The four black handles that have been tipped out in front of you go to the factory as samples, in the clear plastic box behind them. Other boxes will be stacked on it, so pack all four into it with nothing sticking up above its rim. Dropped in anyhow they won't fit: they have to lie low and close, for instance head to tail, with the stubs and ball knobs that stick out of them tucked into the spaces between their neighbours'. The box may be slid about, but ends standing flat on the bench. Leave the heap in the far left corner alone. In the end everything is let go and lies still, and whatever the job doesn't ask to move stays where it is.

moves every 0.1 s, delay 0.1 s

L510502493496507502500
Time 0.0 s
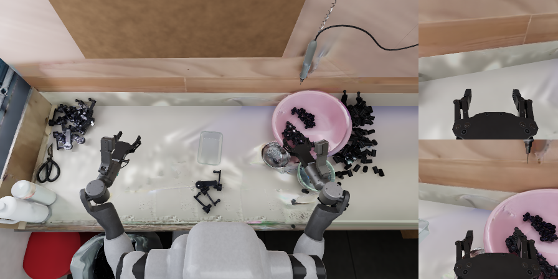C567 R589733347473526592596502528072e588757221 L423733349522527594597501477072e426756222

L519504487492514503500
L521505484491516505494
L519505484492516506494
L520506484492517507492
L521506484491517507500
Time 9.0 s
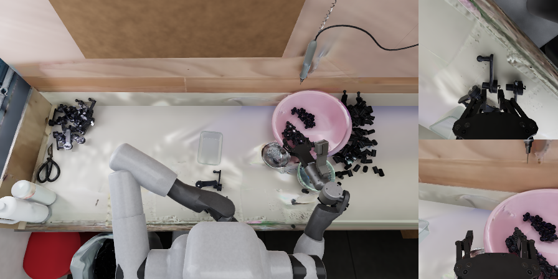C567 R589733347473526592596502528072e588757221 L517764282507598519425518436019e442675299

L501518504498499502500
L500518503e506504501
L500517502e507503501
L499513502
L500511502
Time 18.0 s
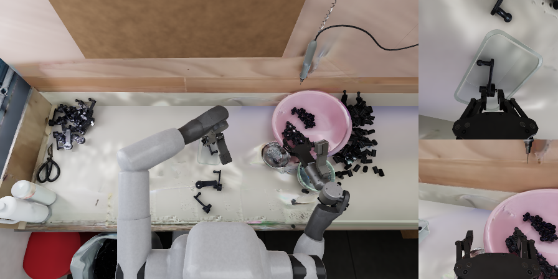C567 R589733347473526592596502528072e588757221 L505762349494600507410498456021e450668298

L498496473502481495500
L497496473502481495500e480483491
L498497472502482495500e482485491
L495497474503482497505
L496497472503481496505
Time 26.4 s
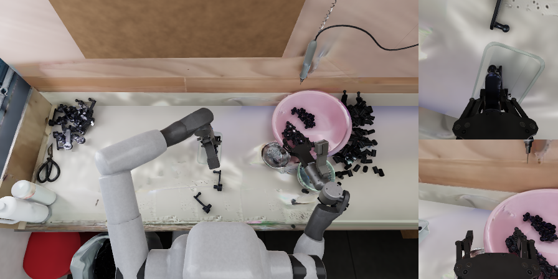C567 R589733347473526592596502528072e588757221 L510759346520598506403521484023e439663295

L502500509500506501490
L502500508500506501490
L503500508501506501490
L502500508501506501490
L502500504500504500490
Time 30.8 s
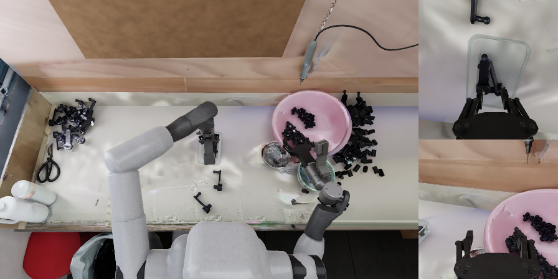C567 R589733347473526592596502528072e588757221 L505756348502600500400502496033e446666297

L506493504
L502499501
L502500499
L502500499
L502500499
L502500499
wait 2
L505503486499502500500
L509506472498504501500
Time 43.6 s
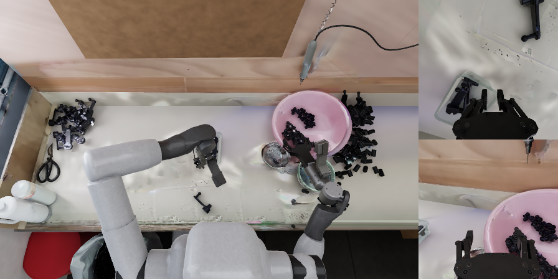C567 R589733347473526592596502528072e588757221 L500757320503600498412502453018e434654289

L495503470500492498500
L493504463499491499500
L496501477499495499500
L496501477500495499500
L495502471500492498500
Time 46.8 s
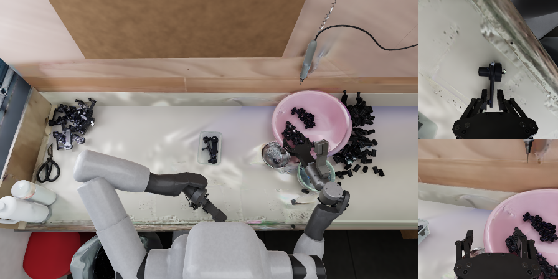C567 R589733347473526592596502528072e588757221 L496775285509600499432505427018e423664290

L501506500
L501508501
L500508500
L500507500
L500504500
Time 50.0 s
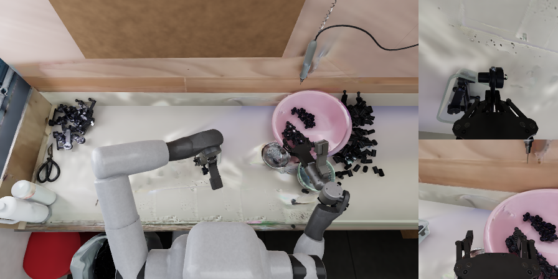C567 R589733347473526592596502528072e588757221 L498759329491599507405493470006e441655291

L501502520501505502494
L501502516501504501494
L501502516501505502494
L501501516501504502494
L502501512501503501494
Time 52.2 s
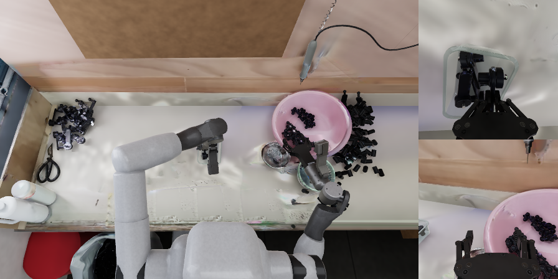C567 R589733347473526592596502528072e588757221 L499767345487598513402489484006e449664296

L501509498
L500507500
L500507500
L500507500
L500508500
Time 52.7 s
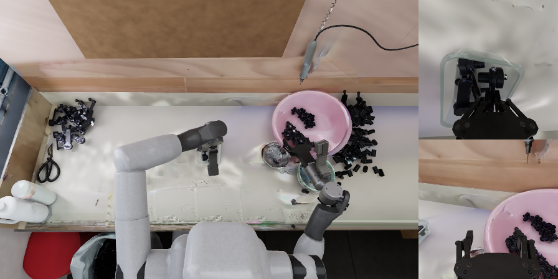C567 R589733347473526592596502528072e588757221 L499771345487598512402489484006e449667298

L500505500
L500502500500500500514
L500500501500500500507
L500500500500500500505
hold
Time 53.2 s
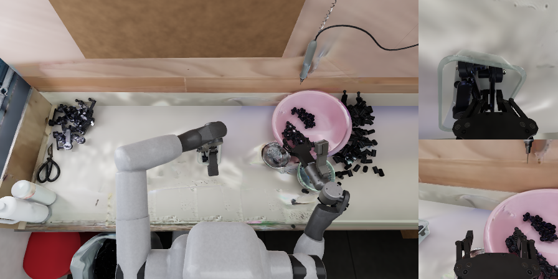C567 R589733347473526592596502528072e588757221 L499773345487598512402489483014e449668298

hold
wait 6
L501490499
L503480498
L505467498499500498516
L504461498497500496516
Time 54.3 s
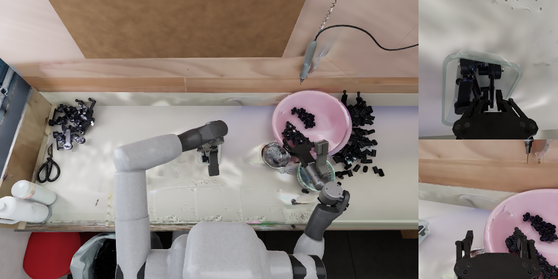C567 R589733347473526592596502528072e588757221 L500767343488599511402489484018e448666297

L503462500493500491540
L502467501490500487540
L499481504494499492534
L499493504499499498515e500495498
L501499500500500500505e504495499
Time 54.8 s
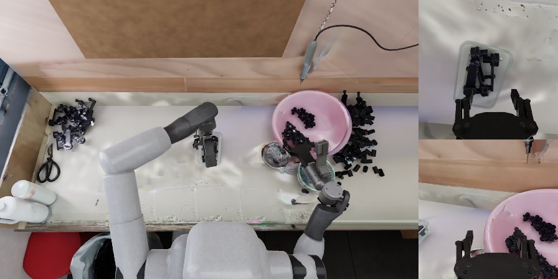C567 R589733347473526592596502528072e588757221 L500754343500600500401500484069e442662295

hold
hold
hold
hold
hold
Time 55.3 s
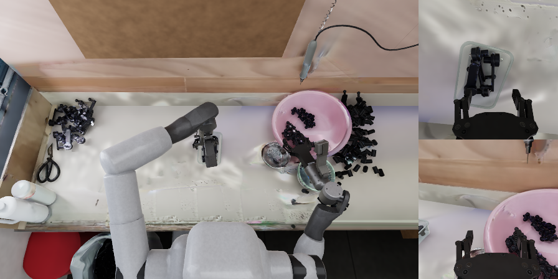C567 R589733347473526592596502528072e588757221 L500754343500600501401500484071e443661295

hold
hold
hold
hold
hold
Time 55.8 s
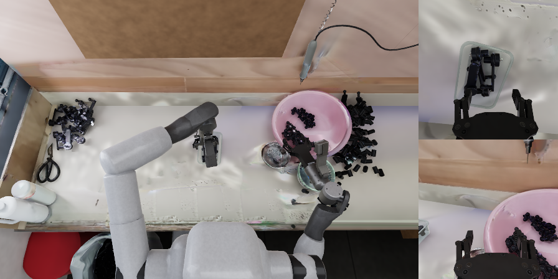C567 R589733347473526592596502528072e588757221 L500754343500600501401500484071e443661295

hold
hold
hold
hold
hold
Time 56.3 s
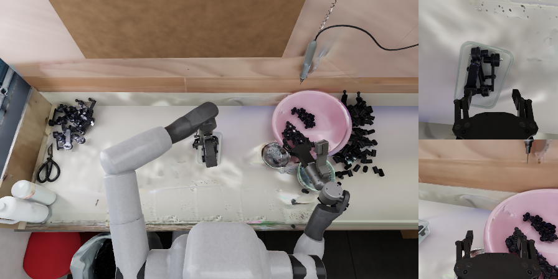C567 R589733347473526592596502528072e588757221 L500754343500600501401500484071e443661295

done
